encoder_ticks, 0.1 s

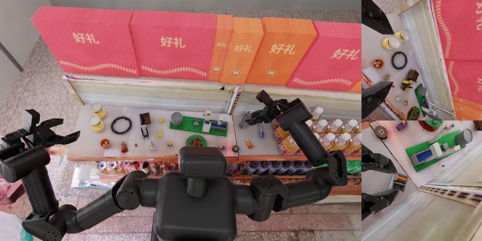R joints -61 -71 43 -112 -35 65 59, 488 -302 92, 28 41 -87, 84 -55 0, 42. L joints 40 54 97 -118 23 64 -94, 266 550 276, 71 -39 -58, -49 -87 -1, 103. Camera -167 46 1088, 53 3 -85, 8 -100 1
1355,1239,2542,775,1646,2789,2716,42,2506,2662,3148,707,2313,2775,976,103

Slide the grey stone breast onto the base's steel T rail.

1357,1240,2541,773,1646,2789,2716,17,2506,2662,3148,707,2313,2775,976,103
